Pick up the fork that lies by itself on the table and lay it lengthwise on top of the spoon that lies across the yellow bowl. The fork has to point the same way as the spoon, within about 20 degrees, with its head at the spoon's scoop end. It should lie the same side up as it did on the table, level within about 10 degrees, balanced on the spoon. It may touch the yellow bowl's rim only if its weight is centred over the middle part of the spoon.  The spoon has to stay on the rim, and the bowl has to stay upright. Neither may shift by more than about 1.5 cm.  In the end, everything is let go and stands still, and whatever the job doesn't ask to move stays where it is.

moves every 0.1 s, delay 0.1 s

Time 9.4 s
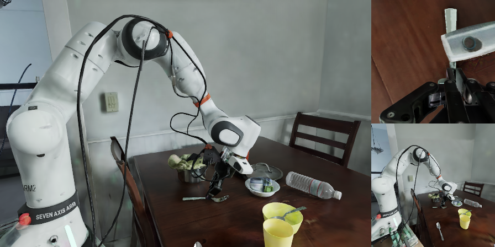C514 R519622441453588506514501599010e467480411

R536464460501529499491
R532465465502542499491
R526467474502548499491
R518470482502551500491
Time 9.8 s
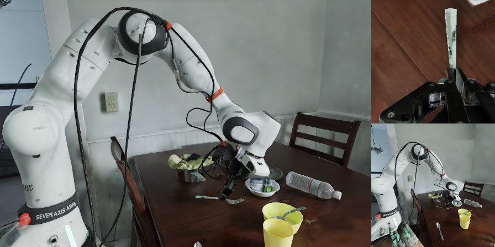C514 R532614429458588521547501588010e468477404

R513474488501553499491
R512477490500554498491
R511478489499554498491
R511478488499555498491
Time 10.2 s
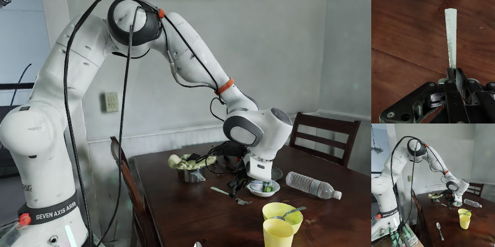C514 R539609425474588540585502552010e466472399

R511478486499555498491
R510477485499555498491
R509477484499555498491
R509477483498555498491
